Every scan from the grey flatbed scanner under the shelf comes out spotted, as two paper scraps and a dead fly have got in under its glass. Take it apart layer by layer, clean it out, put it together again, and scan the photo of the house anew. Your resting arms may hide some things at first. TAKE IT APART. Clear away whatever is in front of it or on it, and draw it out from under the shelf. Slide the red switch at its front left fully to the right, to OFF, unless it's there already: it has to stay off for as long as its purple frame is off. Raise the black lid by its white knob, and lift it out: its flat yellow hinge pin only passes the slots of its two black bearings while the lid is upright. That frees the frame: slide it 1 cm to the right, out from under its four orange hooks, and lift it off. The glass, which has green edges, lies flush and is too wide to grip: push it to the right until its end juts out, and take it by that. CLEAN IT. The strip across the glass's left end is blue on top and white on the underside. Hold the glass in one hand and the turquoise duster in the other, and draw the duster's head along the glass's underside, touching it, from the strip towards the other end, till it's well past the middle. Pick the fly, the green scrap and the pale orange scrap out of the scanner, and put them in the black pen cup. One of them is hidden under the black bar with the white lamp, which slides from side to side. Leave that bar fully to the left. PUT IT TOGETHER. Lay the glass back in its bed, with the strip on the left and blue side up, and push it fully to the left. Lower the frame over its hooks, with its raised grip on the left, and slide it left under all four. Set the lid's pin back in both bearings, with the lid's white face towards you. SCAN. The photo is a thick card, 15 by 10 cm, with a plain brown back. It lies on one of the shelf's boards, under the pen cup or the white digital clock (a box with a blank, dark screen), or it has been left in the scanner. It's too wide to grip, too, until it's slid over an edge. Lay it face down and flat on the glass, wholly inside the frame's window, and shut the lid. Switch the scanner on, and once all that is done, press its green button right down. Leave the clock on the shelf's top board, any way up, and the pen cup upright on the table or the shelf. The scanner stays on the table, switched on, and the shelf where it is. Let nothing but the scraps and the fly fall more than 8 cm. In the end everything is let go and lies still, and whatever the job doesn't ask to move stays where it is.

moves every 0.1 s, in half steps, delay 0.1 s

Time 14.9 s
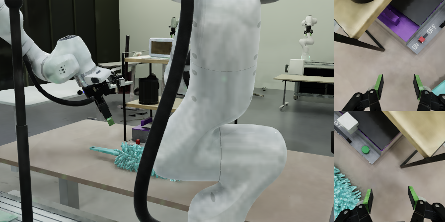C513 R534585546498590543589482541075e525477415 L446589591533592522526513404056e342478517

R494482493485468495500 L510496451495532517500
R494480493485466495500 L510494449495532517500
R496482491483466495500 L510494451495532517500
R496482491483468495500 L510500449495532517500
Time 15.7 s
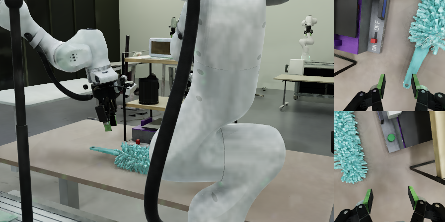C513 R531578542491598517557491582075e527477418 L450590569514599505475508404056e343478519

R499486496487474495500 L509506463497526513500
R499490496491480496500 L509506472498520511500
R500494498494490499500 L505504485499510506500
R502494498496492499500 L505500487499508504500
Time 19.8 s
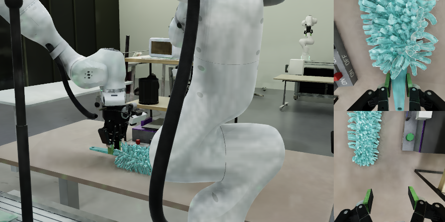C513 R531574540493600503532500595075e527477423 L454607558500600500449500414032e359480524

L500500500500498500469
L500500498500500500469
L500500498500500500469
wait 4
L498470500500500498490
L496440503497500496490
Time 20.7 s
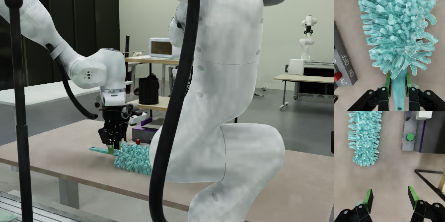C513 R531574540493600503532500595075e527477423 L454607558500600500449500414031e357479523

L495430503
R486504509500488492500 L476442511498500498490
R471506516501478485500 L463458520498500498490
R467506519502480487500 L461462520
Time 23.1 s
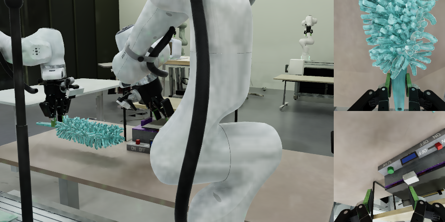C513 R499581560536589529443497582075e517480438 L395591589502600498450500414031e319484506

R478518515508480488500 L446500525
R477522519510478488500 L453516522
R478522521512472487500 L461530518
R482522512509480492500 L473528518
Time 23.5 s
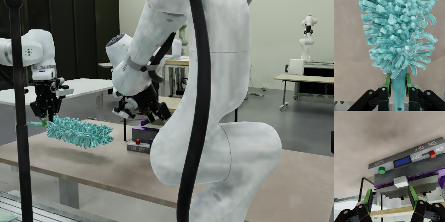C513 R494585564538583541428498570075e516481440 L384595594502600498450499414031e318484505

R488520511509484492500 L488526511
R487514517510480490500 L497528505
R484526511511480492500 L493536506
R491518506505488497500 L495522507
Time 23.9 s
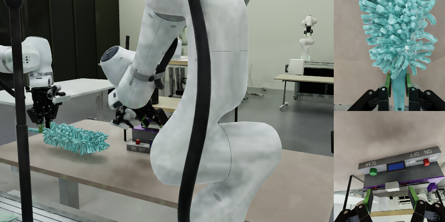C513 R491590566537577551420499559075e515481443 L382601595502600498450499414031e320483507

R495508507505492497500 L499512504
R493510507505490495500 L500512502
R491516508507490496500 L498518502
R493514506505490497500 L498516502
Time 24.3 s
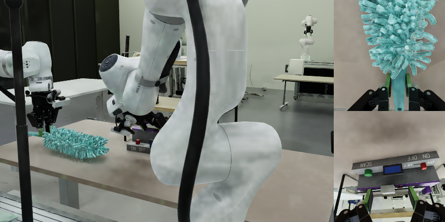C513 R490592568536574557416500554075e514482444 L382604595502600498450499414031e321482509

R495510505505490497500 L500514502
R493512504504492497500 L500514502
R493512504504492497500 L501512504
R496506503 L501506504
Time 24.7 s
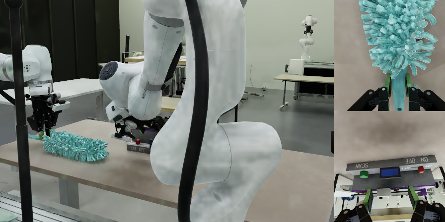C513 R489594569535571561413501549075e514482446 L382607595502600498450499414031e323482511

hold
hold
hold
hold
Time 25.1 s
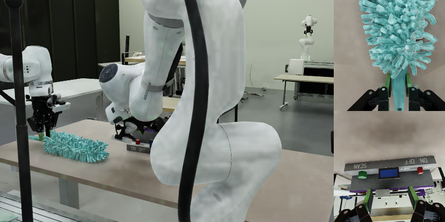C513 R488594569534571562412500548075e514483446 L382607596502600498450500414031e323482512

hold
hold
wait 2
R506516507
R511532516
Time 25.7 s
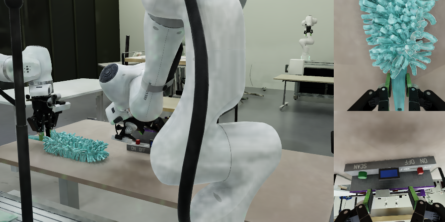C513 R489595569534571562412500548075e514483447 L382607596503600498450500414031e323482512

R507526517
R504520520
R503514516
R507526517
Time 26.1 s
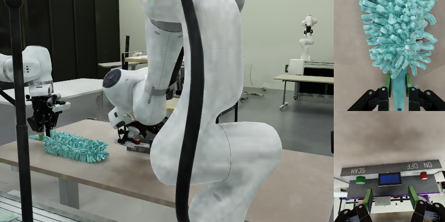C513 R491600572534571562412501548075e513485451 L382607596502600498450500414031e323482512

R505516513
R502508512
R502508508
R504514509
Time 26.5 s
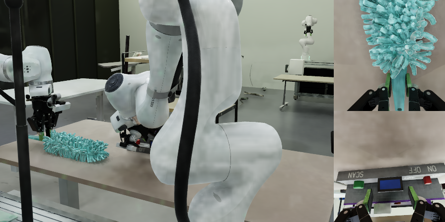C513 R492603574534571562412501548075e513486454 L382607596502600498450500414031e323482512

R504514511
R504512511
R502512512
R502508508
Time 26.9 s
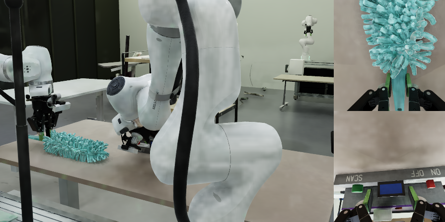C513 R493605576534571562412501548075e512487456 L382607596502600498450500414031e323482512

R499502506
hold
hold
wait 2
R500500502500500500460 L500500500500500498530
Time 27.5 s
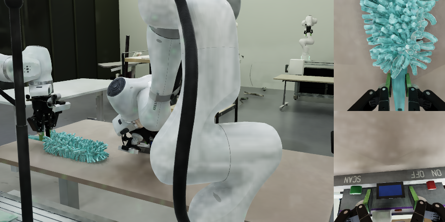C513 R493605576534571562412500548075e512488457 L382607596502600498450500414029e323482512

R500500500500500500460 L500500500500500498530
R500500500500500500460 L500500500500500498530
R500502500500500500460 L502500498500500500523
R500502500500500500460 L502500498500500500513
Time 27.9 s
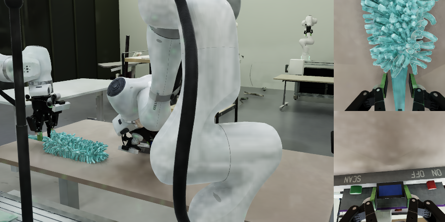C513 R493605576534571562412500548056e512488457 L382607596503600498449500414056e323482512

R500502500500500500460
R500502500500500500460
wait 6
R500494488496500503490 L500470500
R499486476491498506490 L500442500
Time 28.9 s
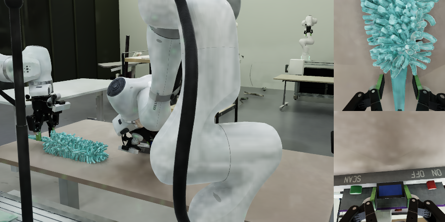C513 R493605576534571562412500548056e513487456 L382606596503600498449500414060e321482510

R499486447491496506490 L498422498
R497486427498496500490 L498428498
R496488421502496498490 L504436499
R496486429 L508432498498500498500
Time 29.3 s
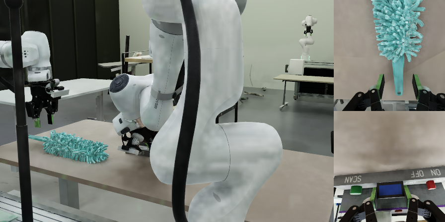C513 R492605563530575559411500545056e515484449 L382591596503600498449500414060e316485504

R499486433502496500490 L523438493494500493500
R496488431 L536444489491502487500
R494488428 L552464485489504484500
R490488429 L556476485486504480500
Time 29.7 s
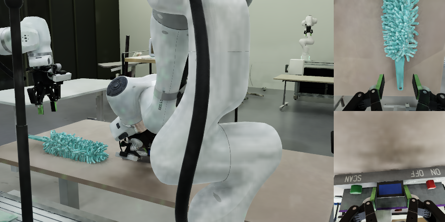C513 R491605549529575560410500543056e516480438 L389579594511599494449500414060e313486504

R486488431502506500490 L560490486486506480500
R484488432502510500490 L561494488486506480500
R480488433502512498490 L563494489486504480500
R480490433502512498490 L561492490486504480500
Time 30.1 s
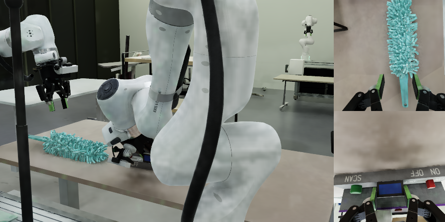C513 R488605535532575558412500547056e517478429 L402577590526595483446499416060e313486510

R478490433502514498490 L561492490488504480500
R479490435502516500490 L561494490488504482500
R488490460502510500490 L536498495492502489500
R489490466502508498490 L530498498492502491500
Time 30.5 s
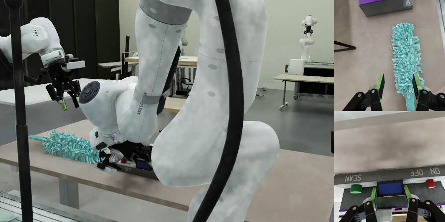C513 R483605523537575556416500555056e517478423 L413576587536590475444499417060e314485515

R489490467502510498490 L532494496494504489500
R485492458502512498490 L537496492491504487500
R492492469502508500490 L524500499494502493500
R497494486 L520500500496500493500
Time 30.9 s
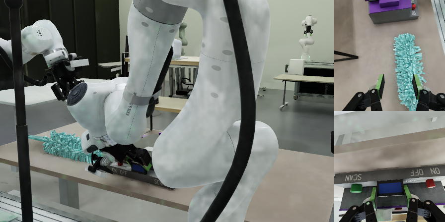C513 R480604517540574554420500559056e517478421 L419574586542586470442500418060e315484519

R501496494504502497490 L520498500497500495500
R498498492 L522500498495502495500
R496500493 L516502501497502495500
R496502493 L515500501497502495500
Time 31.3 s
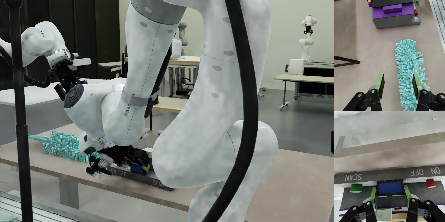C513 R480604516541573555420500560056e517478420 L423574585545583468442500419060e316484521

R496504493504500497490 L514498499497502495500
R494506491 L516500497
R494506489 L512500500498500498500
R494506491 L507502503
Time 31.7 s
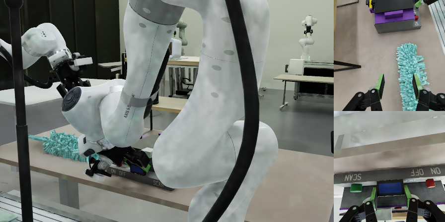C513 R480604516542571556420500560056e516478420 L425573584547581466441500419060e317484522

R494506491 L503502504
R494506491 L501502504
R494506491 L501502504
R494506491 L501502504
R494506491
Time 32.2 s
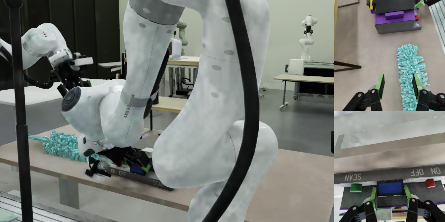C513 R480604516542571556420500560056e516478420 L425574584547581466441500419060e317483522

R494506491
R494506491
R494506491
R494506491500500500514
R494506491500500500514
